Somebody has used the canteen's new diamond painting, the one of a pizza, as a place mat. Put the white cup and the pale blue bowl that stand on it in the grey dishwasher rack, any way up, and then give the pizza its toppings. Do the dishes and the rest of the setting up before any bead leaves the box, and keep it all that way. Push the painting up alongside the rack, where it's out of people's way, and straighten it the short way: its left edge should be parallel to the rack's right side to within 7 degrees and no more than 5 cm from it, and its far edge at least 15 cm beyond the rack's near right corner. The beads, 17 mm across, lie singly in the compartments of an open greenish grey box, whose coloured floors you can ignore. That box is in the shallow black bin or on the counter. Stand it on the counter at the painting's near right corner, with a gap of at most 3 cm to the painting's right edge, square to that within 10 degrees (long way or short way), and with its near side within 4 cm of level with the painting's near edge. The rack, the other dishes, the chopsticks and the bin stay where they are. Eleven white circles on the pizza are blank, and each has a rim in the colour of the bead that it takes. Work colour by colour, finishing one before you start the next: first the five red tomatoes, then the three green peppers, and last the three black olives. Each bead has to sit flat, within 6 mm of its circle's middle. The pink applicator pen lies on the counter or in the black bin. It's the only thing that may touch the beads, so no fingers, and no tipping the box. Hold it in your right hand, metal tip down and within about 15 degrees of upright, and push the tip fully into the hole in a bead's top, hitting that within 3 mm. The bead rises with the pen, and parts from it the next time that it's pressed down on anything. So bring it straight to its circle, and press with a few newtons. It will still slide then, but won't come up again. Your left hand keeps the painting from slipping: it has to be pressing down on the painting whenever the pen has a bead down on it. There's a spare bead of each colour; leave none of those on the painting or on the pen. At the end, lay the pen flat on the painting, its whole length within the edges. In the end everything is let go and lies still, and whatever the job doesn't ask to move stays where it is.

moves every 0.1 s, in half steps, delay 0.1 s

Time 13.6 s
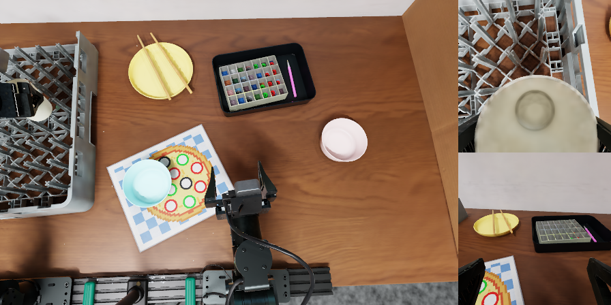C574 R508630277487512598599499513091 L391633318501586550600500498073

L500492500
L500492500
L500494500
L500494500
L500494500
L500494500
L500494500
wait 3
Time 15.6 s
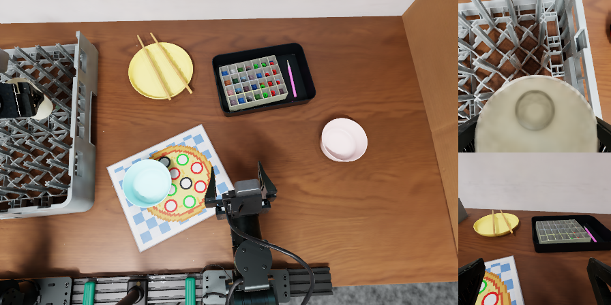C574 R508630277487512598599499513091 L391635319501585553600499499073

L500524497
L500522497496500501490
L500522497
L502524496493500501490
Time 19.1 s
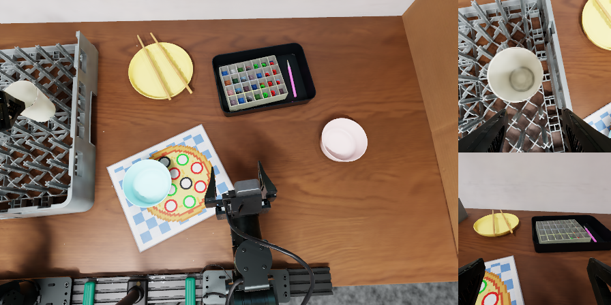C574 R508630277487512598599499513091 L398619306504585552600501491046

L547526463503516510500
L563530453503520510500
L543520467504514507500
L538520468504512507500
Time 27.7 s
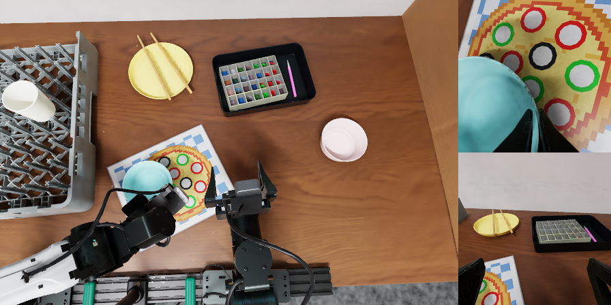C574 R508630277487512598599499513091 L467664264522583552565527429005

L505422506502498496496
L504396507505496493496
L514388514508496485496
L499390524510488481496
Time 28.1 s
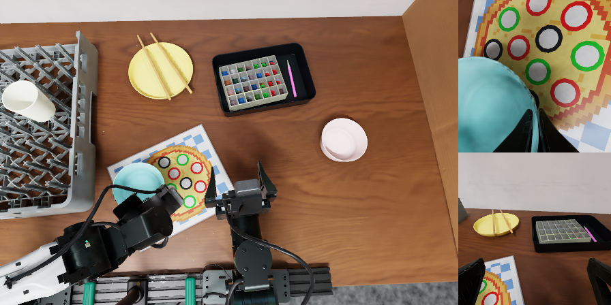C574 R508630277487512598599499513091 L463657262516586549563530428005

L472404529510478484496
L457410530508472485496
L454408533513470484496
L451408535514466483496
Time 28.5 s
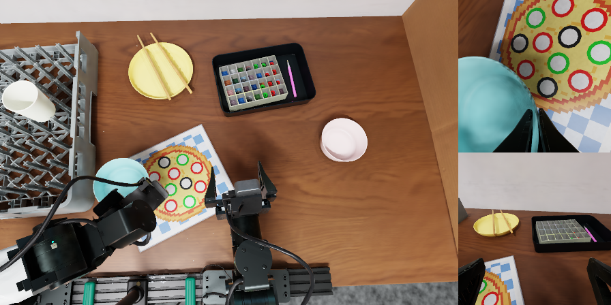C574 R508630277487512598599499513091 L455650264511587549568529433005

L445410538516466484496
L442414540516464484496
L438418538515462487496
L440424537515464487496
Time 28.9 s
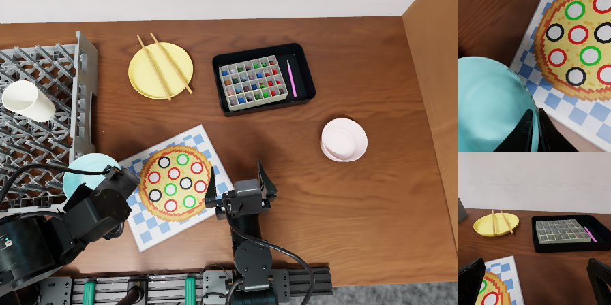C574 R508630277487512598599499513091 L442642267502586550580529447005

L437430537517464489496
L431436536517464489496
L433440535517464489496
L429448533516464492496
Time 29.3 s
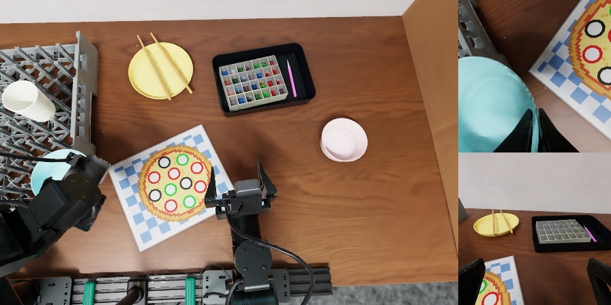C574 R508630277487512598599499513091 L429637270494586551588529463005

L423456533515464493496
L423462530515466496496
L418466527513466497496
L414472525512466498496
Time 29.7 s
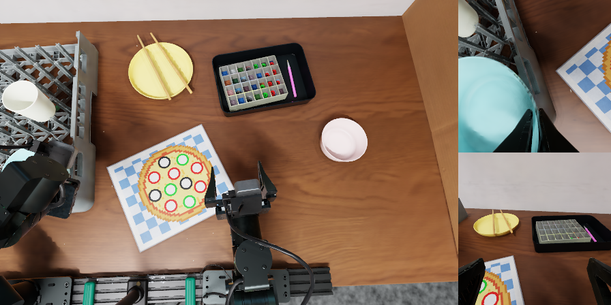C574 R508630277487512598599499513091 L419634274487585551594528478005

L416478521510466499496
L413484518508468501496
L412488516507468502496
L419488515507472502496
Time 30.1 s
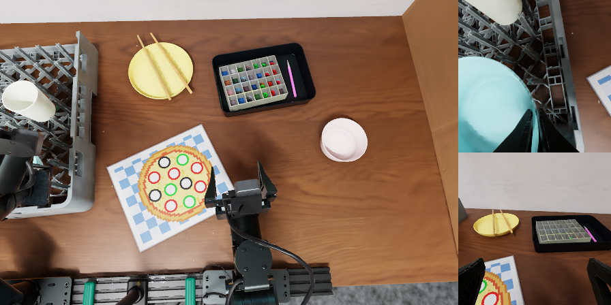C574 R508630277487512598599499513091 L403633278476584548596527500005

L448514512507482502496
L469544510507490502496
L480550504505494503496
L486526502504496502496
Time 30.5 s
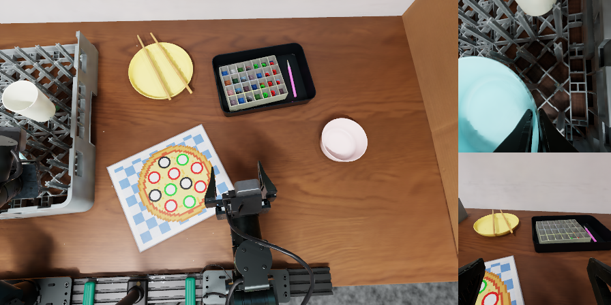C574 R508630277487512598599499513091 L396640279472584547596527509005

L491502505
L493498504
L494500502
L494500502
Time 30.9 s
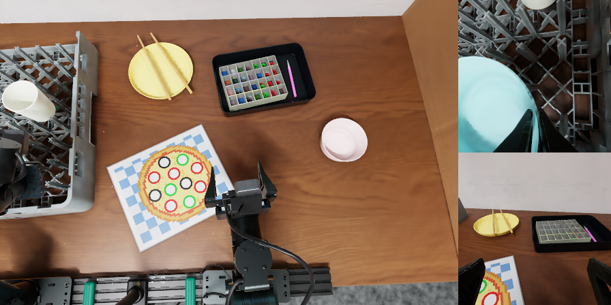C574 R508630277487512598599499513091 L396641279472583547596527509005

L494500502
L494500502
L494500499
L494500499
L496500498
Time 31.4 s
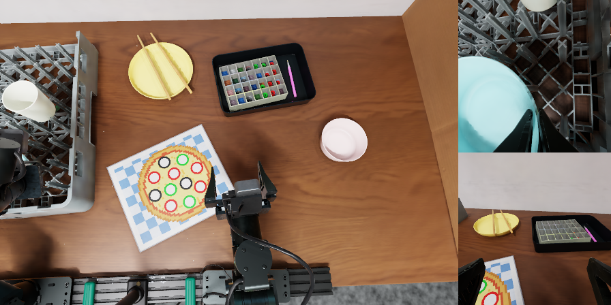C574 R508630277487512598599499513091 L395641280472583548596527510005

L496500498
L496500498
L496500498
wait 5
R490506491495488491460
R479510481489476481460
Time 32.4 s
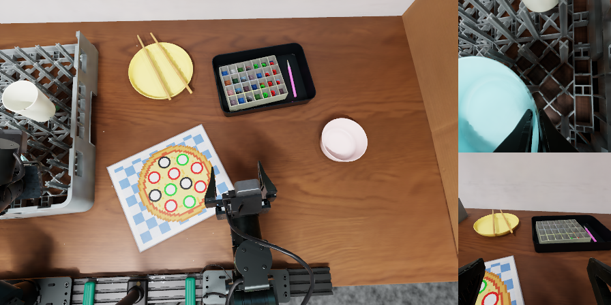C574 R508631277487514598599499513081 L395641279471583549596527510005

R469502472488464473460
R459480469496454470460
R453470469500450469460
R449478467496446467479
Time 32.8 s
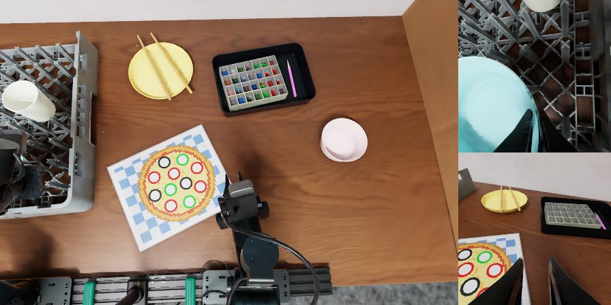C574 R506636273475529592595489529002 L395641279471582549596528511005

R448486465493446467500
R452484467496446467500
R455482467499448467500
R458484468499450467500
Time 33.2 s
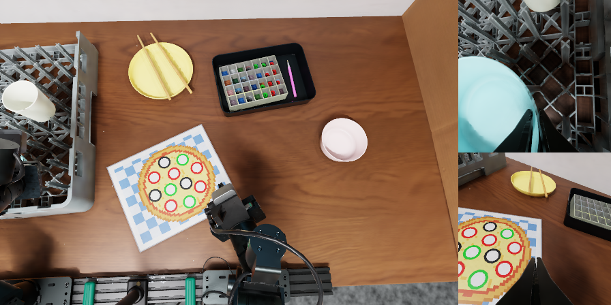C574 R499639267459544580583482553000 L395641279471582549596528511005

R459484469497450466500
R461486472497450466500
R461486472499450467500
R464490473497452469500
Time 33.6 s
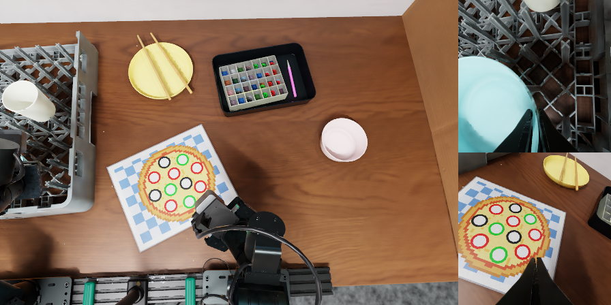C574 R495641262451556566567476570000 L395641279471582549596528511005

R465490474497452469500
R471494477496456467500
R474496478496458467500
R476496478496460467500
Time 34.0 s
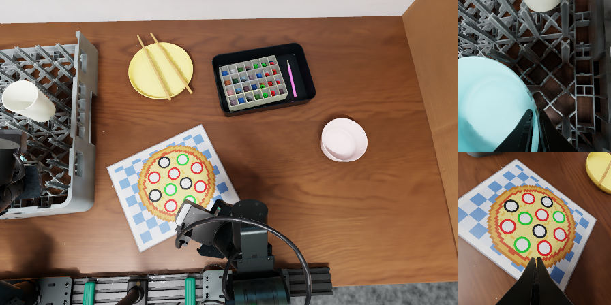C574 R488642256445569547543475587000 L395641279471582549596528511005

R478496479495460465500
R479498481493460467500
R480498483494462468500
R477500482493462470500
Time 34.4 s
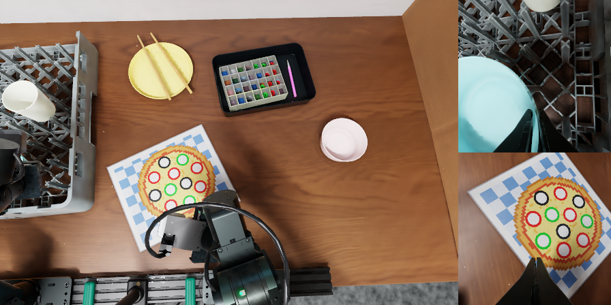C574 R484645250449582528518478596000 L395641279471582549596528511005

R476498481494462471500
R475498482494462471500
R475498482494462471500
R474498485493462472500
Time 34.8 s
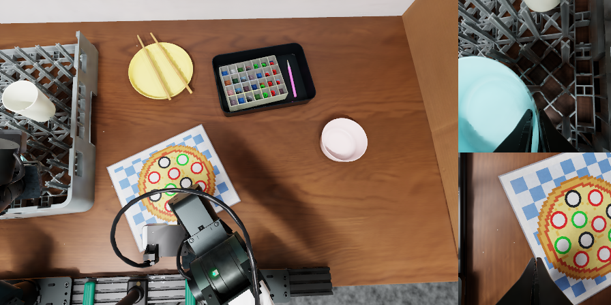C574 R480647244461592507490488599000 L395641279471582549596528511005

R473500483493462472500
R472500482491460474500
R472500482492460475500
R470504483491460476500
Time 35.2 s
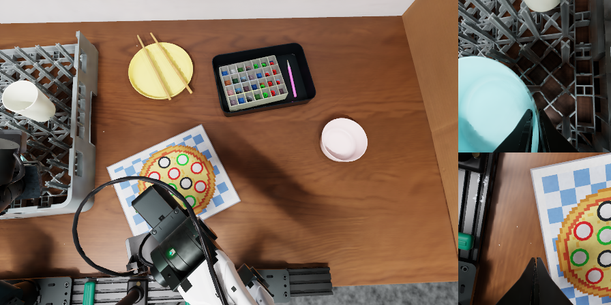C574 R476649240476597493471500596000 L395641279471582549596528511005

R478514489496472485500
R486522499499482493500
R490524503504490499500
R496528498500492497500
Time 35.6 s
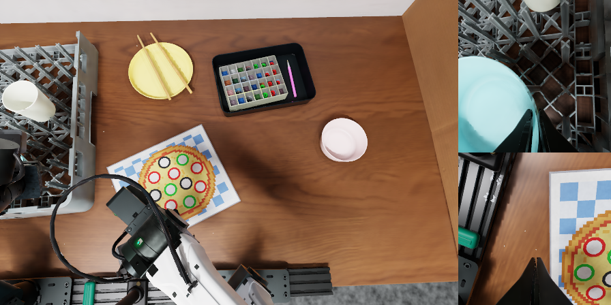C574 R473652239485598488459505591000 L395641279471582549596528511005

R504530492499494496500
R506528492498494494500
R506526492498494494500
R505526491496494495500
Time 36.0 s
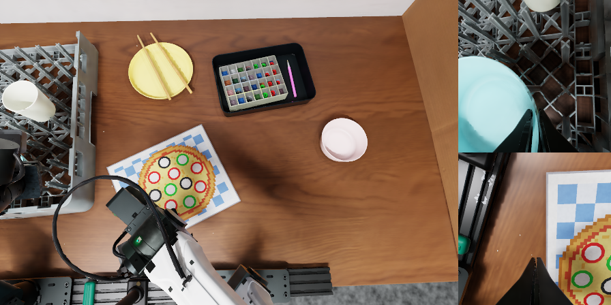C574 R472655239485598488458505590000 L395641279471582549596528511005

R505528491497494497500
R505522491497494497500
R505516491497494497500
R504512492497494497500
